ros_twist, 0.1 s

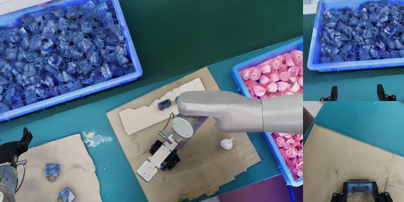R 260 -24 37, -21 36 -91, 86 52 1, 40. L 431 345 158, 78 -3 -62, -3 -100 1, 70. Camera 159 35 1098, 26 -8 -96, -30 -95 0

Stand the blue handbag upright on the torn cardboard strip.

right_twist: {linear: {x: 0.007, y: -0.009, z: 0.074}, angular: {x: 0.00, y: -0.06, z: -0.07}}
right_gripper: {position: 0.033}
left_twist: {linear: {x: 0.000, y: 0.000, z: 0.000}, angular: {x: 0.00, y: 0.00, z: 0.00}}
left_gripper: {position: 0.070}
